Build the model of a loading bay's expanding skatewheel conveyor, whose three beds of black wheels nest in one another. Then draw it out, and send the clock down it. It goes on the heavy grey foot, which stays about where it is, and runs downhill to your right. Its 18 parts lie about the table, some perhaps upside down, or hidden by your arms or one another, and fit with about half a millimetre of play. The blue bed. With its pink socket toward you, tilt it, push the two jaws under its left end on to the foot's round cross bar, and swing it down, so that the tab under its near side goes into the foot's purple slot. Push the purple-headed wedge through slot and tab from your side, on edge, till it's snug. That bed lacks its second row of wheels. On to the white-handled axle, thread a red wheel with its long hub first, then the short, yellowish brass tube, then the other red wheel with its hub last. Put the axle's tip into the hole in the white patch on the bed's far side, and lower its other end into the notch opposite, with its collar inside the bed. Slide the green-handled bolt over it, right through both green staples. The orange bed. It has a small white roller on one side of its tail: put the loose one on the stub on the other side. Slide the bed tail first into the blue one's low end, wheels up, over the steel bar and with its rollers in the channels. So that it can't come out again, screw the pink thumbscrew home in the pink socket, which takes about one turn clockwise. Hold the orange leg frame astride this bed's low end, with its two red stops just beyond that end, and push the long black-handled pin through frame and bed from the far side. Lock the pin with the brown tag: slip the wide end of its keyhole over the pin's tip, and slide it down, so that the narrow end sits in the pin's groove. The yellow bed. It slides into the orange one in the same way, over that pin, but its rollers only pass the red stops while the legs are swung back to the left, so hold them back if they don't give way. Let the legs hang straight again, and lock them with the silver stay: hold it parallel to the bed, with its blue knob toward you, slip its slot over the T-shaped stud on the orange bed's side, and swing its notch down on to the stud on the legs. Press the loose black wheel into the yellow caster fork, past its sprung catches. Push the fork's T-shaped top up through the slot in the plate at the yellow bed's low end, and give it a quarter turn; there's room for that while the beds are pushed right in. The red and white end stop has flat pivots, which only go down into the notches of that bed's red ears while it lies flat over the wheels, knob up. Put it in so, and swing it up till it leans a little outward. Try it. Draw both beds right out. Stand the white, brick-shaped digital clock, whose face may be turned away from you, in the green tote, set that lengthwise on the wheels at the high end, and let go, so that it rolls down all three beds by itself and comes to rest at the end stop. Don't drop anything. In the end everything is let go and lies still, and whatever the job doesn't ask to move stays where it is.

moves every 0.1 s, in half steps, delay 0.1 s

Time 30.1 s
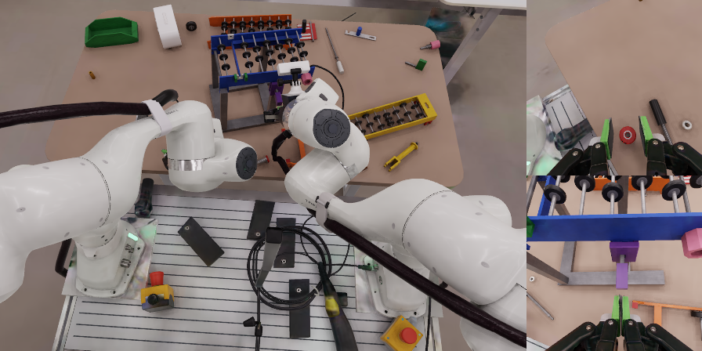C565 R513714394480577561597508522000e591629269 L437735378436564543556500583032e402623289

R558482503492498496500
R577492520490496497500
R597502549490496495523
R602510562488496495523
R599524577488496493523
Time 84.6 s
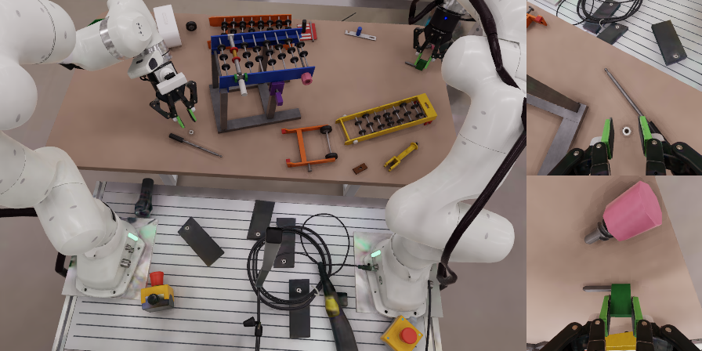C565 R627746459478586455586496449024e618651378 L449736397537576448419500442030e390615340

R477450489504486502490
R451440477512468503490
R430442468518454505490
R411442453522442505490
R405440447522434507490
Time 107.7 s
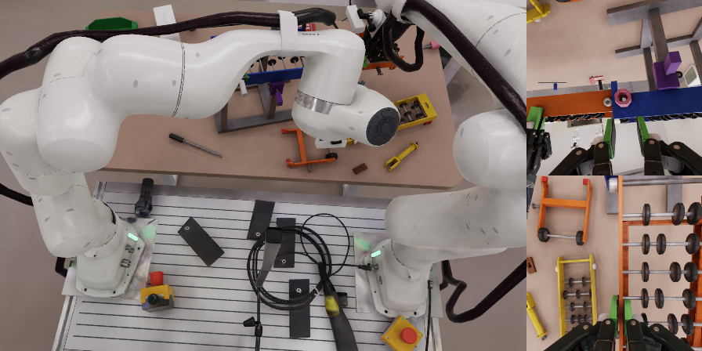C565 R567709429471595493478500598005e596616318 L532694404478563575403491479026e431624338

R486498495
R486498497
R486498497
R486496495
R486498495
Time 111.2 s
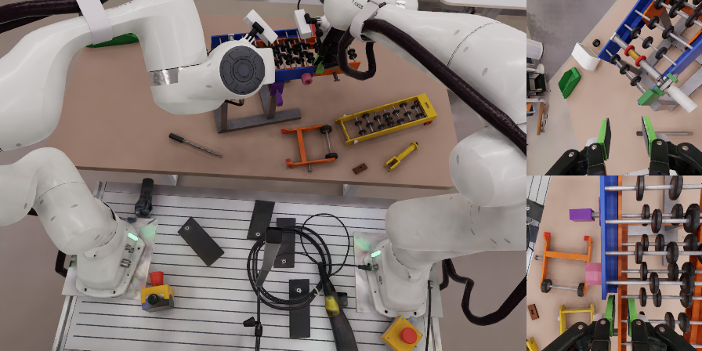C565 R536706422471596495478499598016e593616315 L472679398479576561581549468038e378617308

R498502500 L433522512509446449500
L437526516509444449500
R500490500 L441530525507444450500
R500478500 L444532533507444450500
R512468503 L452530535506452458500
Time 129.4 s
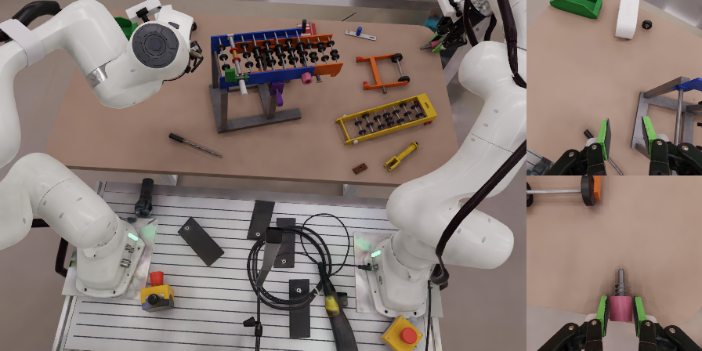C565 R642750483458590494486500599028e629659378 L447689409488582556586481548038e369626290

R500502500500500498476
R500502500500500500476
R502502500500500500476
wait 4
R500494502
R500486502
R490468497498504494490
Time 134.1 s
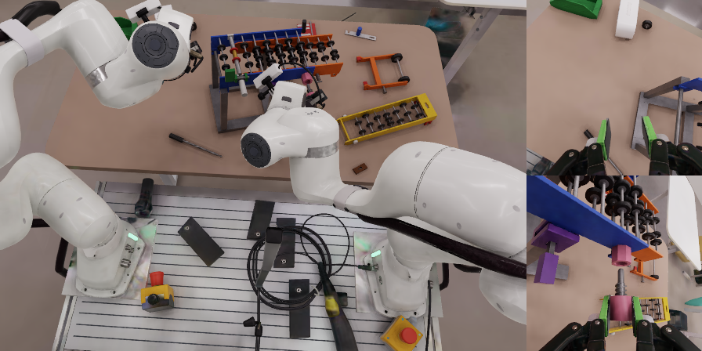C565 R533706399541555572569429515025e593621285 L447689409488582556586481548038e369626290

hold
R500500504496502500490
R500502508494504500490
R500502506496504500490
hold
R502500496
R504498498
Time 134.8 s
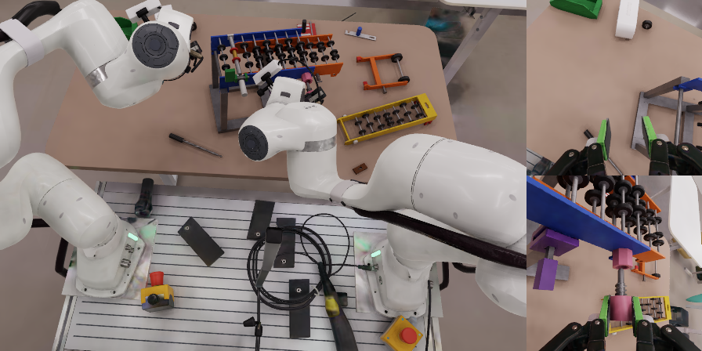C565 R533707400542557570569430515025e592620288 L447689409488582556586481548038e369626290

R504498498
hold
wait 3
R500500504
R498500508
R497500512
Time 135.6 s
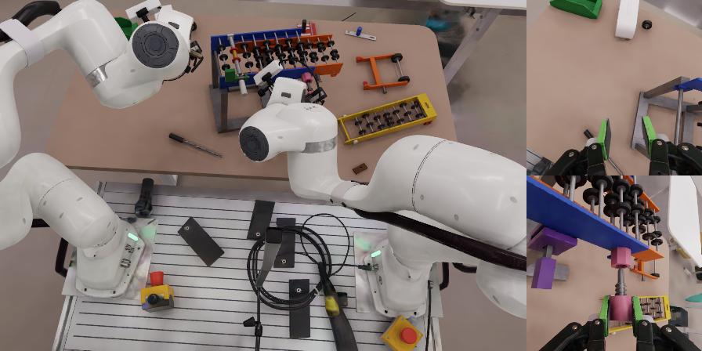C565 R533706400543557571569429515025e592620288 L447689409488582556586481548038e369626290

R495500516
R497500514
R495500514
R495500514
R495502516
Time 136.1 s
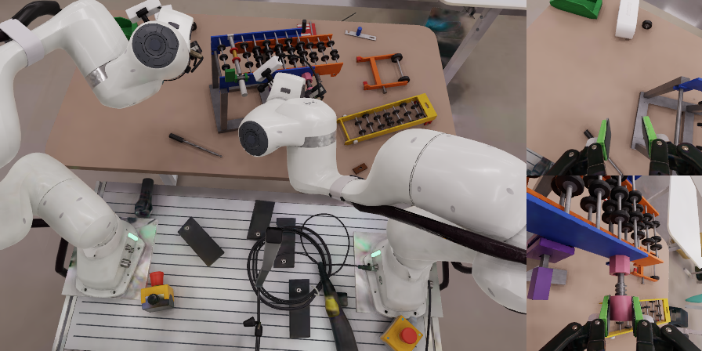C565 R533706403543557571569429515025e591620289 L447689409488582556586481548038e369626290

R495502514
R497500512
R497500510
R497502510
R497502510
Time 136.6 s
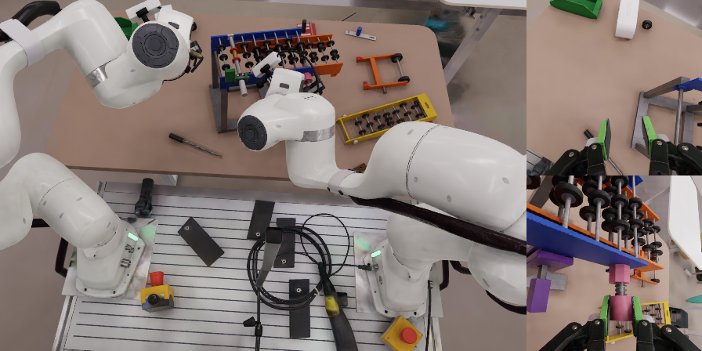C565 R532706405543557570569429515025e590619292 L447689409488582556586481548038e369626290

R496500508
R498498506
R498498504
R498498504
R498498504
R498498504
R498498504
R498498504
R498498504
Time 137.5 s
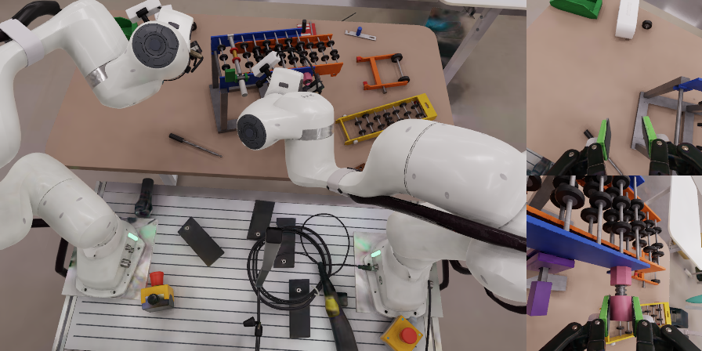C565 R532707406543557570569429515025e590619292 L447689409488582556586481548038e369626290

R500500500
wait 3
R500500500498500504490
R500500500499500510490
R500500498495500520490
R500500498493498526490
R500500496492498533490
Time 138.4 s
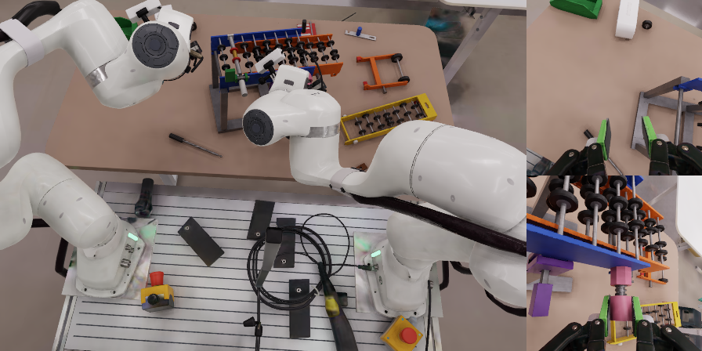C565 R532707406537562569576437516025e592620290 L447689409488582556586481548038e369626290

R500500496490498537490
R500500496490498537490
R500500496490498537490
R500500496492500537490
R500500496490498539490
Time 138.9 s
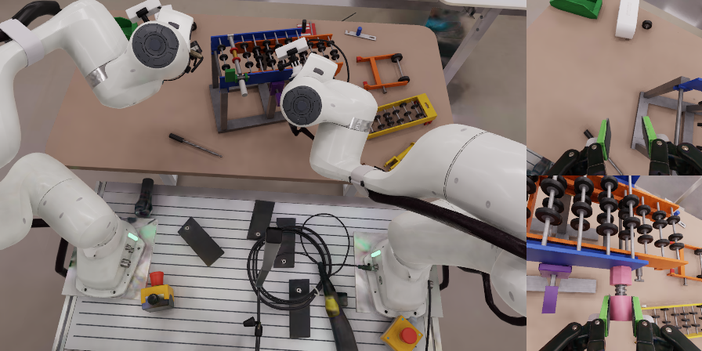C565 R531707406511577563593470520025e602621284 L447689409488582556586481548038e369626290

R500500496490498537490
R500500498490498537490
R498500502492500537490
R498500502492498539490
R500500502492498539490
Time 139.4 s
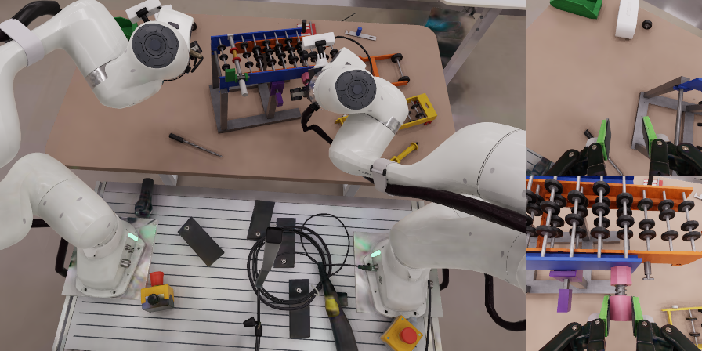C565 R531707406487580558598501521025e611622284 L447689409488582556586481548038e369626290

R500498496490498539490
R500498496492498535490
R498500498492498531490
R498500502495500522490
R498500506497498514490
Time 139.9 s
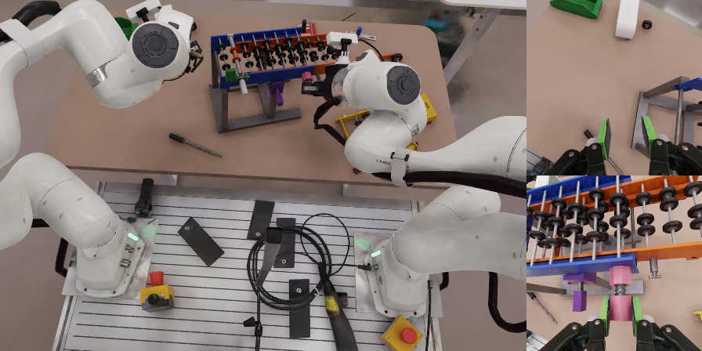C565 R530707406461576552592533520025e622623289 L447689409488582556586481548038e369626290

R498500504498500506490
hold
R500500502
hold
R500500500
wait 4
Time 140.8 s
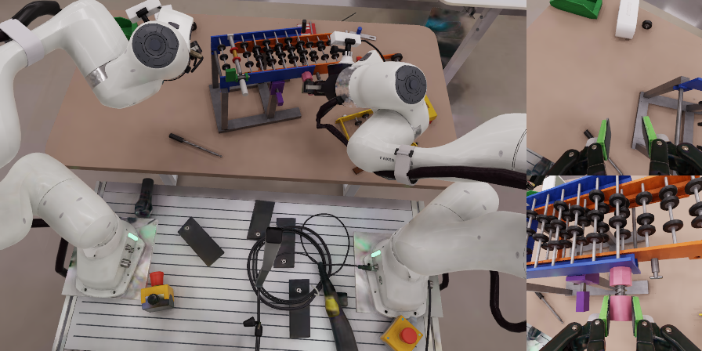C565 R530707406459575552591536520025e624623291 L447689409488582556586481548038e369626290

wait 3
R502500498
R502500494
R502500494
R502500494
hold
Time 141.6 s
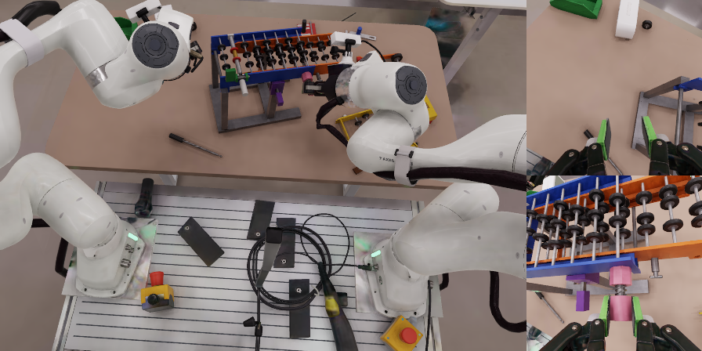C565 R530707406460575552591536520025e624623290 L447689409488582556586481548038e369626290

hold
hold
hold
hold
hold
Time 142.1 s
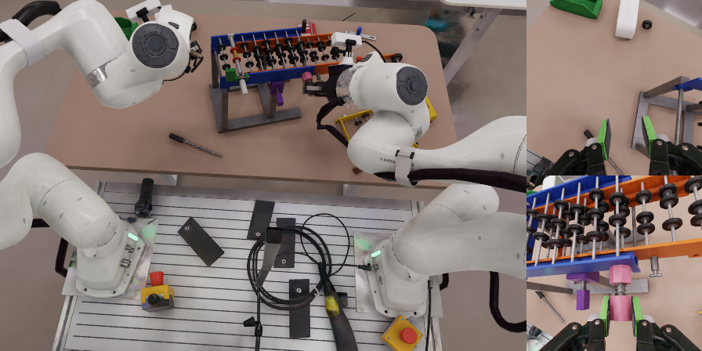C565 R531707406459575552591536520025e625624290 L447689409488582556586481548038e369626290

R500500502500498504490
R498500502498498508490
R498500504497498514490
R498500504497498516490
R498500504499498514490
R500500502499498512490
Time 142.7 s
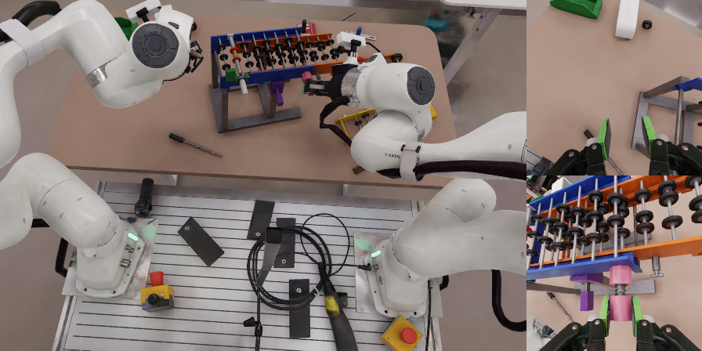C565 R530707406452572550587545519025e629624293 L447689409488582556586481548038e369626290

R500500502498498506490
hold
hold
hold
hold
R500498502500500500514
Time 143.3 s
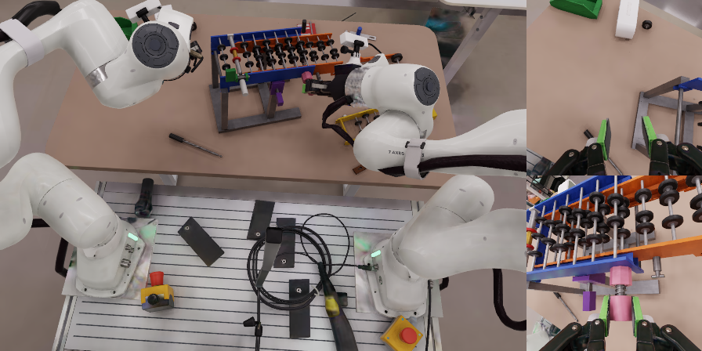C565 R530707406449570549585548520025e632625296 L447689409488582556586481548038e369626290

R500498500500500500514
R500498500500500500514
R502502500500500500507
R502502498
hold
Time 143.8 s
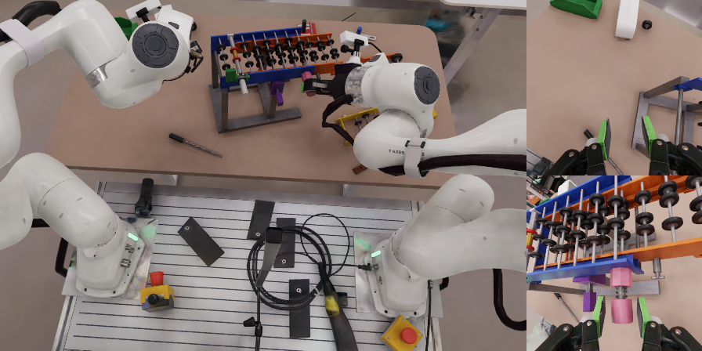C565 R530707407449570549585548520039e632625295 L447689409488582556586481548038e369626290

R504496494 L509506487498506508508
R507490490 L519510477495514514508
R525478487502498494500 L543518451492526529506
R539470486501498490500 L559522439486534539500
R564470502503494476500 L580528425487540549500
R577478520504490464500 L592528429489546553500
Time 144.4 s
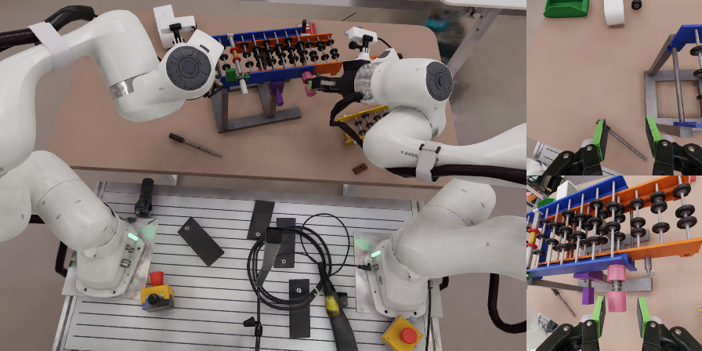C565 R539701405453574549588540523039e635629288 L459694396478582553597512522047e375622298

R591494547503486450486 L603528440493546552500
R594508559503480442486 L607526450497546554500
R590528569501474440489 L614524465503544554500
R582536573497470442500 L619524473507542552500
R578544574493466444500 L617520487511538551500
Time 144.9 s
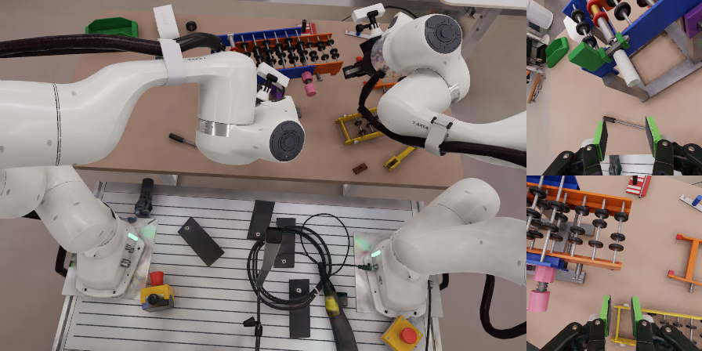C565 R561703418483588545591497541024e630626289 L485702383466570563583554484047e397615315

R579542578489464445500 L614516497513536551500
R579542580485460447500 L609512510517532549500
R577540584481458449500 L601510514521530547500
R577536586477456453500 L592506525525528547500
R577536586473454453500 L586504527525528547500
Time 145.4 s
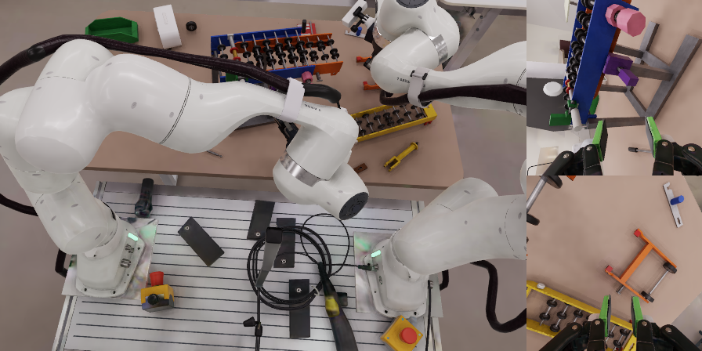C565 R584715440517594530554466577025e612618315 L515706385464538585536590475047e433626338

R571538586468452458500 L576500538527526547500
R563542585466454460500 L571496544526524543500
R547550583464456464500 L557496543524520537500
R535556580462458466500 L548496537522516531500
R518554569466466474500 L532494526515510519500
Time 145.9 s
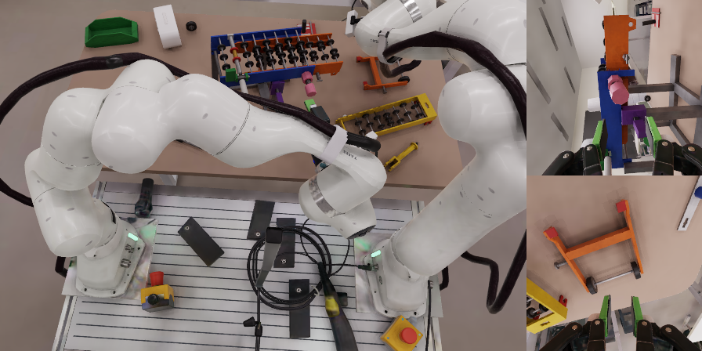C565 R600728461542590513504484599025e592622342 L531706395474505596496600494047e449638343

R507548560471472480500 L519498517509506512500
R500530534481482487500 L508498508502502506500
R497520520490492493500 L504498502
R498508508496496498500
hold
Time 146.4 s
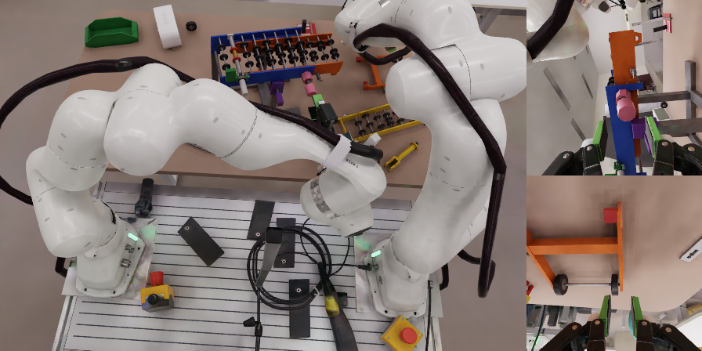C565 R601736470550586506489500599025e581631357 L533706397476500597491600498047e452641343

hold
hold
hold
hold
hold
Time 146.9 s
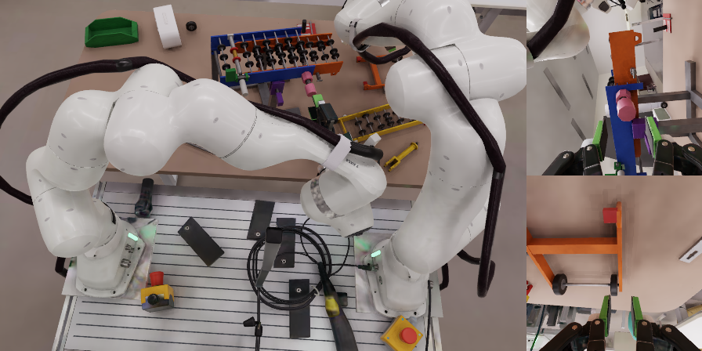C565 R601736470550586506489500599025e581631357 L533706397476500597491600498047e451641343

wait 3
L498500508
L497500514
L495498524
L494498528
L492498533
L492498533
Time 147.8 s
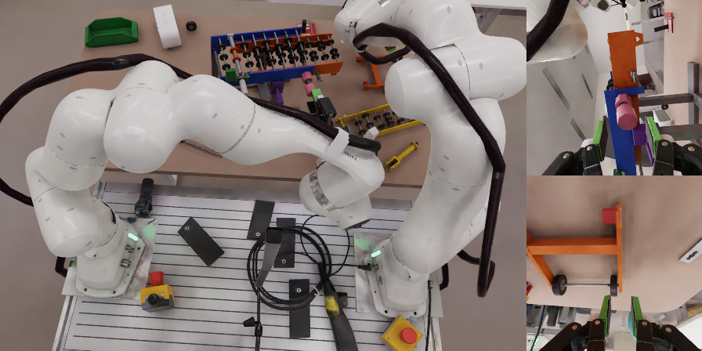C565 R601736470550586506489500599025e580631357 L532706402476500597491600498047e451640344

L493496524
L495498516
L498498506500502500460
L498500502500502500460
L498498500500502500460
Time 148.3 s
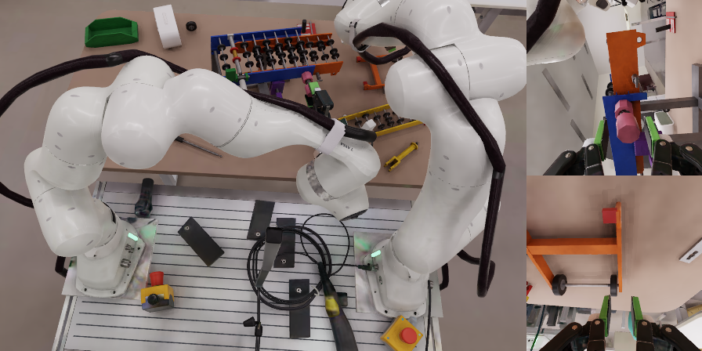C565 R601736470550586506488500599025e580631357 L532706406476500597491600497033e449639345

L498498502500502500467
L498498502500500500474
L498498502500500500474
L498498500500500500474
L498500500
L498500502492500539490
L498500502482500577490
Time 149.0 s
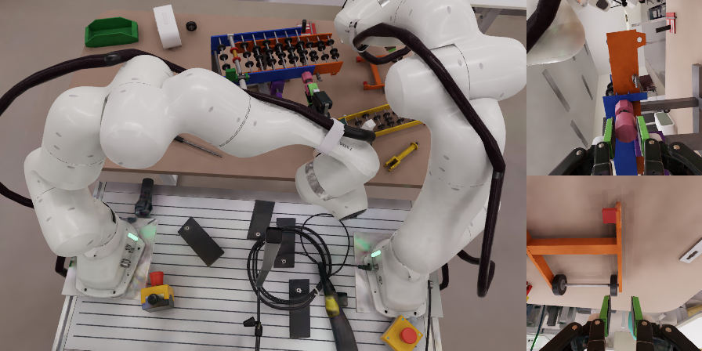C565 R601736470550586506488500599025e580631357 L531706407477500597484599496026e449639345

L498498502479500587490
L500498502479500587490
L500498502479500587490
L500500502479500587490
L500500502479500587490
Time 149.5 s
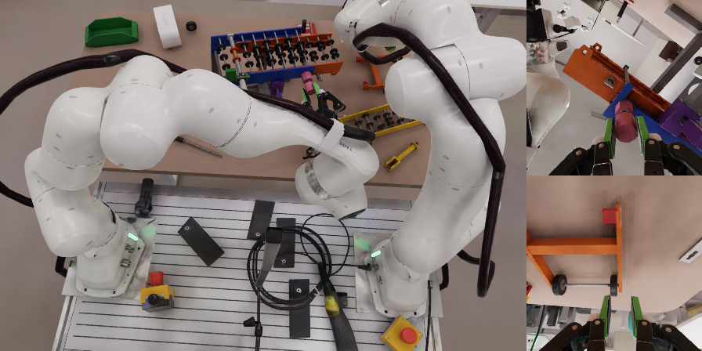C565 R601736470550586506488500599025e580631357 L531706407477500597413545479026e449639345

L500500502479500587490
L500500504477500587490
L500500504477500585490
L500500504479500585490
L498500504479500587490
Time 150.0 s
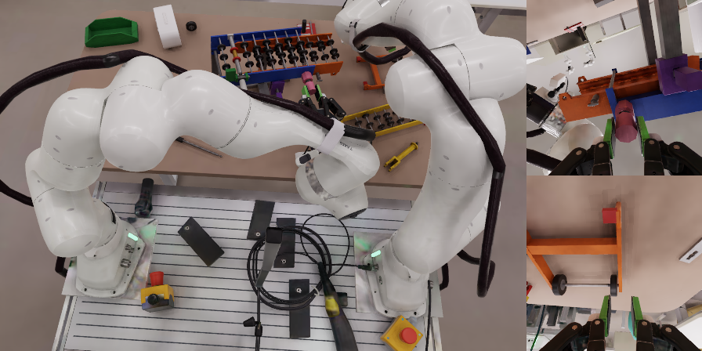C565 R601736470550586506488500599025e580631357 L531705407477500597410461479026e449638344

L498500504479500587490
L500500504479500587490
L498500504479500587490
L498502504479500587490
L498502504479500587490
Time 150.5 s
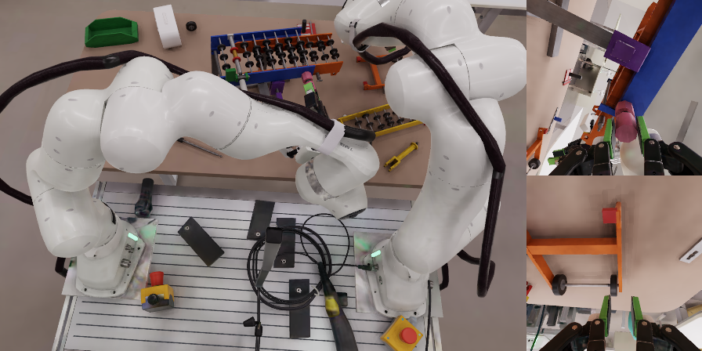C565 R601736470550586506488500599025e580631357 L531705407477499597472404493026e449638343

L498502504479500585490
L498500504477500587490
L498502504477500587490
L498502504487500549490
L498502504499500510490e499496490
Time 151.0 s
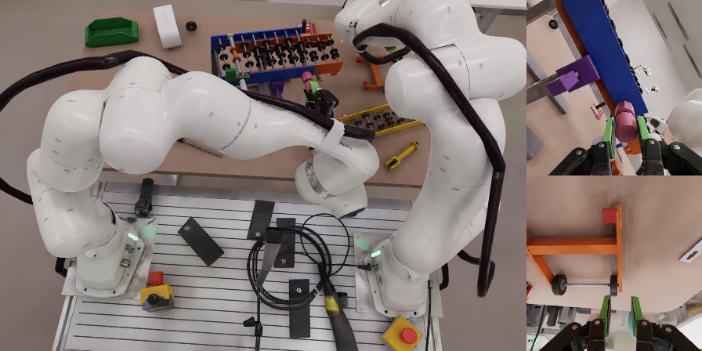C565 R601736470550586506488500599025e580631357 L531705408477500597543410510026e449638343

L498502504e499496490
L498502504
L498502504
L498502504
L498502504
L498502504
L498502504
L498502504
L498502502498500500514
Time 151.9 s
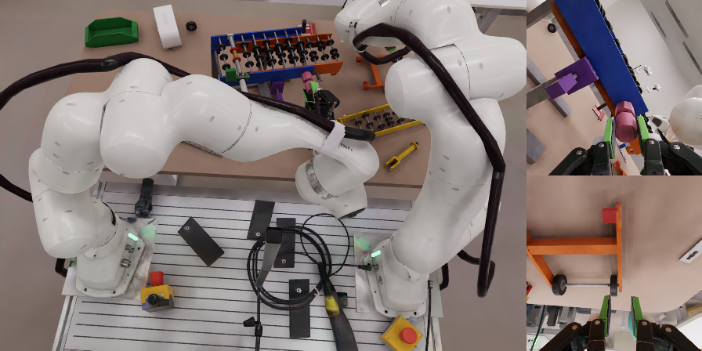C565 R601736470550586506488500599025e580631357 L531705408477499597543410510026e449638342

L498502502498500500512
L498502502498500500512
L498500500500500500505
L500498496511500455500
L498498498523500411500
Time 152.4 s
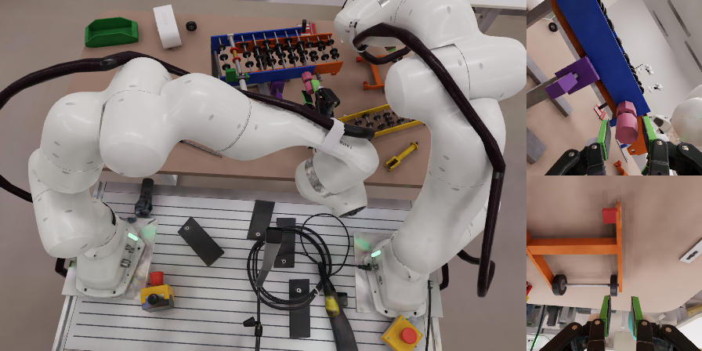C565 R601736470550586506488500599025e580631357 L531706408477501597536407509038e449638342

L496500498524500398500
L498500498524500396500
L498500498524500396500
L498502498524500400500
L498502500515500439500
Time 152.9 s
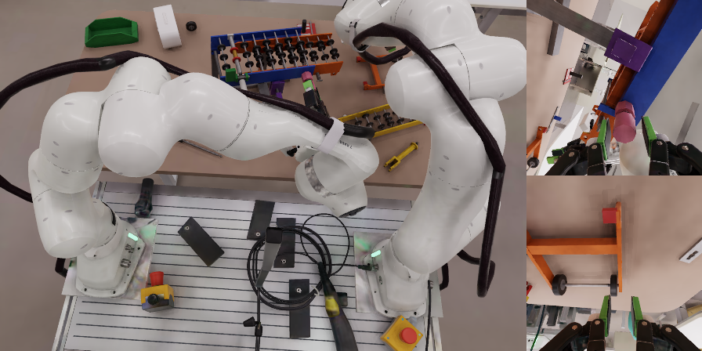C565 R601736470550586506488500599025e580631357 L531705408477500597439422486038e449637342

L498502498514500437500
L500498500521500409500
L498502498524498398500
L498502498524498398500
L498502498524500402500e503500490
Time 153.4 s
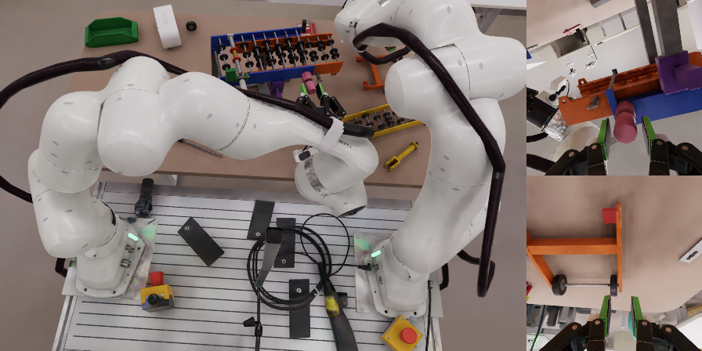C565 R601736470550586506488500599025e580631357 L531705408477501597404482478038e448637342

L498502498515500441500e501498490
L498502496515500439500
L500498498521500409500
L498502500524500398500
L498504500524500398500
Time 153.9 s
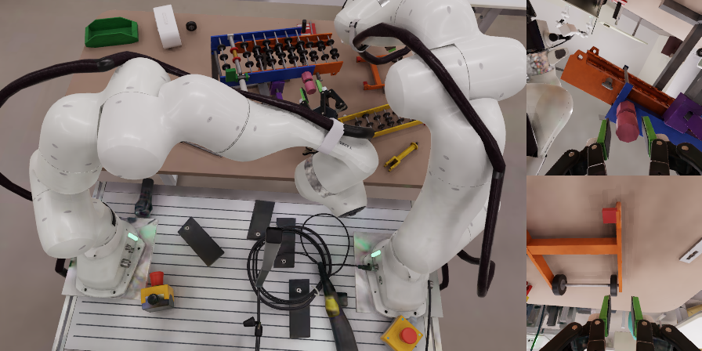C565 R601736470550586506488500599025e580631357 L531705408477500597427566483038e449637341

L498502498522498403500
L498502498515500441500
L498502498515500439500
L500500498523500409500
L500500498524498398500
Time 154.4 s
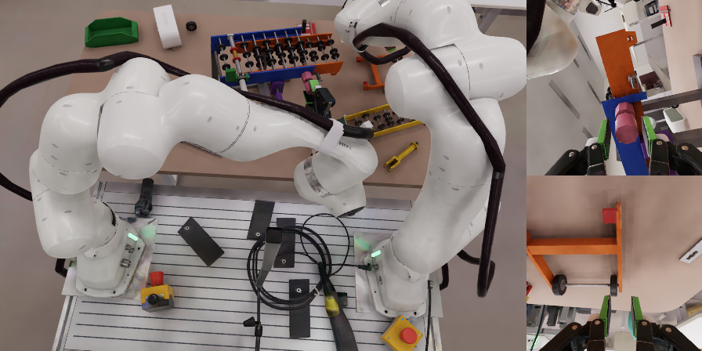C565 R601736470550586506488500599025e580631357 L531705408477500597486599496038e449637341

L500500498524498398500
L498502498524500402500
L498504498515500441500
L498502498515500439500
L500498500521500411500e501498490
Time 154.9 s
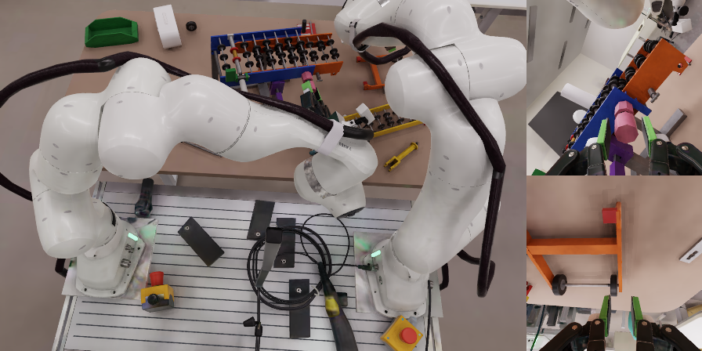C565 R601736470550586506488500599025e580631357 L531706408477500597562577514038e449637341

L498500500524500400500e501498490
L498502496524500398500
L498502496522498403500
L496502498515498441500
L498500498515498439500
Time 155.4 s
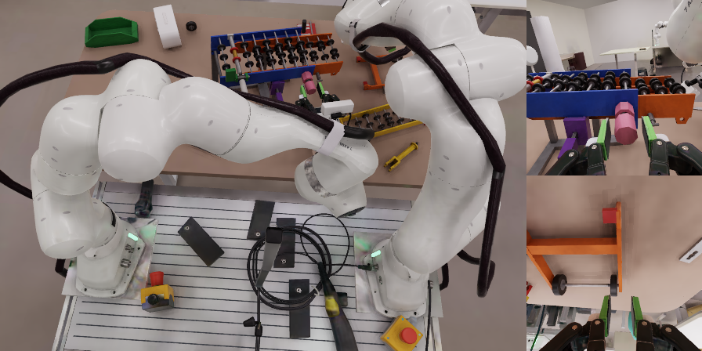C565 R601736470550586506488500599025e580631357 L531705408477501597597496523038e449637340

L500500498523500411500
L498502498515500445500
L498502498503500488500
L502498498500500500462
L502496498500500500462
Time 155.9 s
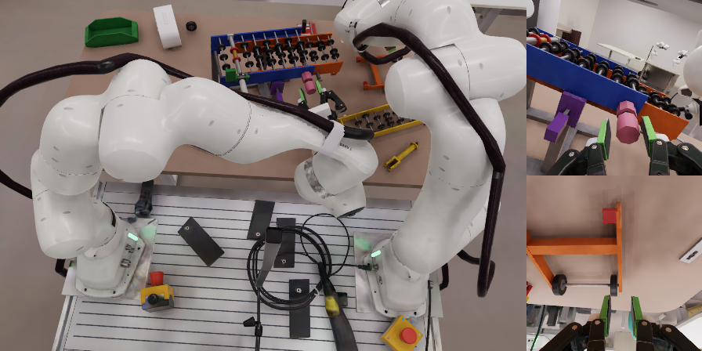C565 R601736470550586506488500599025e580631357 L531706408477500597588457521035e449637340

L500500498500500500465
L500500498500500500473
L500500498500500500474
L500500498500500500474
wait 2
L498500500492500539490
L498500502482500579490
L498500502479500589490
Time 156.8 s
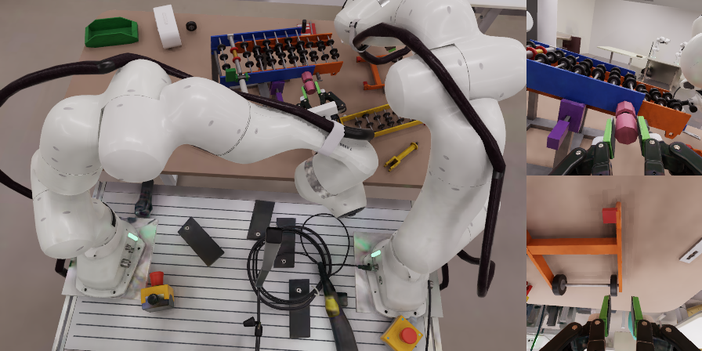C565 R601736470550586506488500599025e580631357 L531706408477500597596486522027e449637340

L498500502479500587490
L498500504479500587490
L498500504479500587490
L500500504479500587490
L500500504479500587490
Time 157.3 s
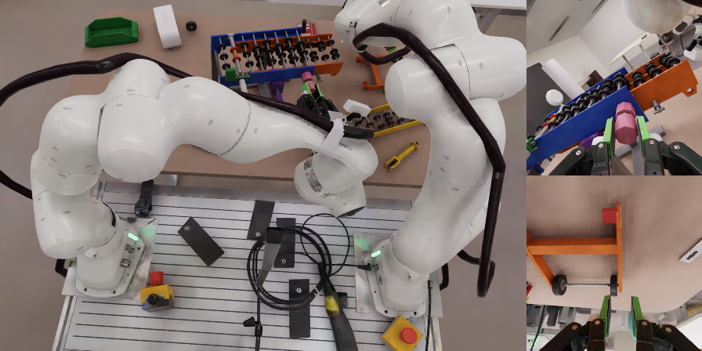C565 R601736470550586506488500599025e580631357 L531706409477500597572567517027e449637340

L500500502479500587490
L500500502479500587490
L500500502479500587490
L500500502479500587490
L500500502479500587490
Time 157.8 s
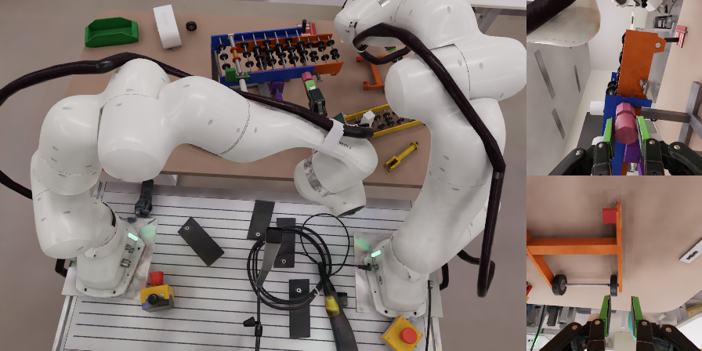C565 R601736470550586506488500599025e580631357 L531705409477500597505600501027e449637340

L500500502479500587490
L500500502479500587490
L500500502479500587490
L500500502479500587490
L500500504479500587490
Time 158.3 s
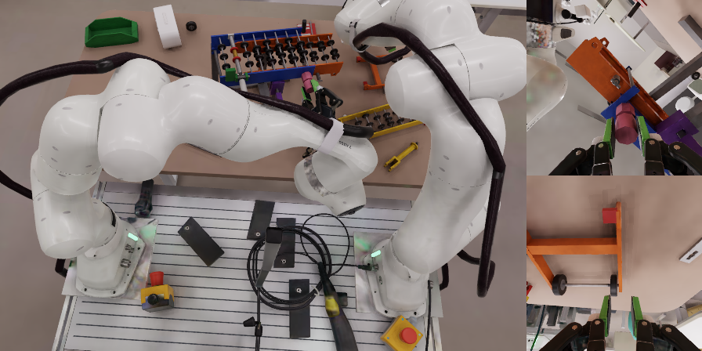C565 R601736470550586506488500599025e580631357 L531705409477500597423562482027e449637339

L500500504479500587490
L498500504479500587490e501498488
L500500502479500587490e501498488
L500500500479500587490
L498500502479500587490
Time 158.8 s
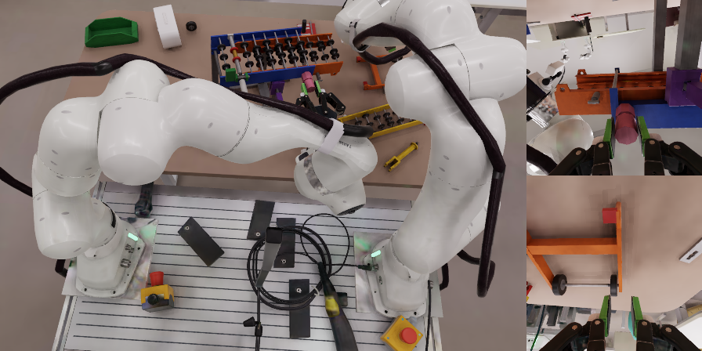C565 R601736470550586506488500599025e580631357 L531705410477500597403488477027e449637338

L498500502479500587490
L498500502486500563490
L498500502492500537490
L500500502494500530490
L500500502492500531490
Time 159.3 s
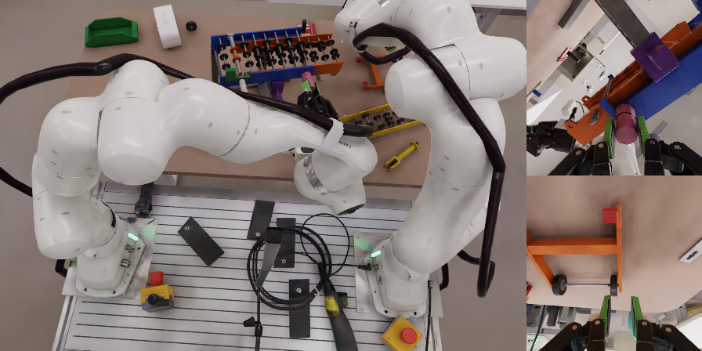C565 R601736470550586506488500599025e580631357 L531705410477500597428433483027e449637338

L500500502492500531490
L498500502492500531490
L498500502494500532490
L498500502494500532490
L500500502494500530490
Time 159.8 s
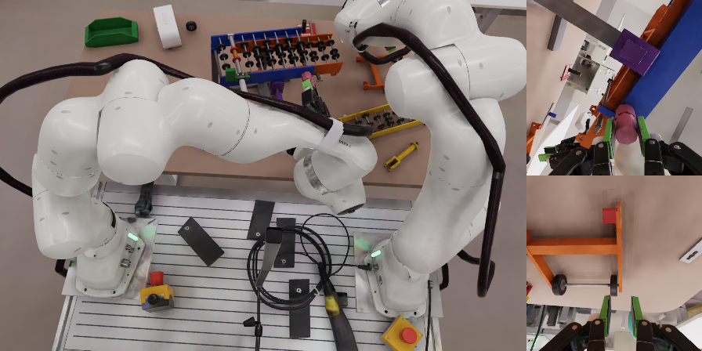C565 R601736470550586506488500599025e580631357 L531705410478500597451414489027e449637338

L500500502494498530490
L500500502494498530490
L500500502494500530490
L500500502492500533490
L500500502492500533490
